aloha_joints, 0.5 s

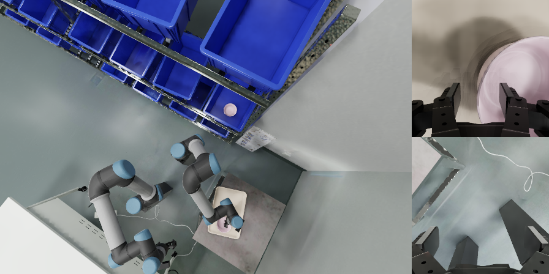R joints -204 -118 115 -90 -89 18, 335 -250 313, 4 0 -100, -67 -74 -3, 85. L joints -204 -59 98 -136 -100 -30, 626 67 46, 2 -21 -98, 9 -97 21, 41. Camera 256 268 1509, -11 15 -98, 79 61 0
[-3.562, -1.026, 1.719, -2.367, -1.754, -0.518, 0.48, -3.562, -2.051, 2.013, -1.569, -1.552, 0.310, 1.00]

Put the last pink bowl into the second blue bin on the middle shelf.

[-3.562, -1.039, 1.726, -2.362, -1.754, -0.518, 0.00, -3.562, -2.051, 2.013, -1.569, -1.552, 0.310, 1.00]
